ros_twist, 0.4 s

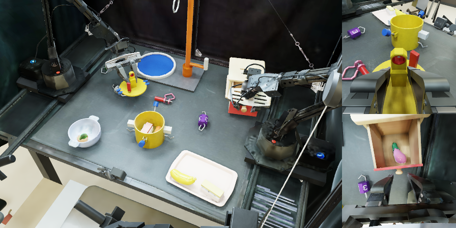R 107 -330 73, 40 6 -91, 13 -99 0, 41. L 53 132 102, -59 -71 -39, -77 64 0, 24. Camera -772 -386 948, 62 26 -74, 39 -92 0

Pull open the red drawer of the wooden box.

right_twist: {linear: {x: 0.057, y: 0.013, z: 0.116}, angular: {x: -0.05, y: 0.32, z: 0.08}}
right_gripper: {position: 0.042}
left_twist: {linear: {x: 0.000, y: 0.000, z: 0.000}, angular: {x: 0.00, y: 0.00, z: 0.00}}
left_gripper: {position: 0.000}
